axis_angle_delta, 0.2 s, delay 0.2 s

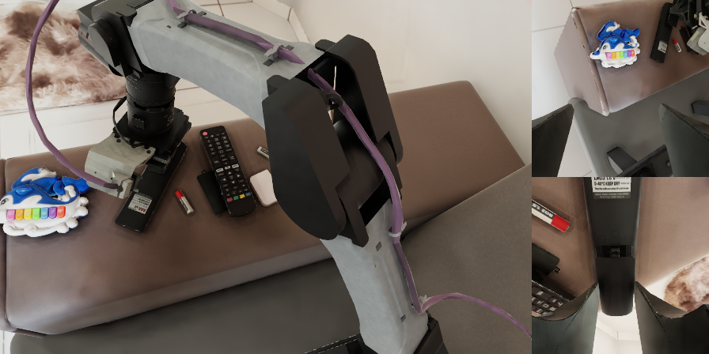R 387 -3 51, -16 15 -98, 58 82 3, 32. L 283 324 245, 59 -53 -61, -30 -84 45, 81. Camera 68 5 578, 39 -26 -88, -30 -94 15

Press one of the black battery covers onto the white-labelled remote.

right position: -0.4 -0.1 -3.3; rotation: -0.46 0.88 -0.13 3.9; gripper: 2.7
left position: 0.0 0.0 0.0; rotation: -0.79 -0.60 -0.14 0.1; gripper: 8.2
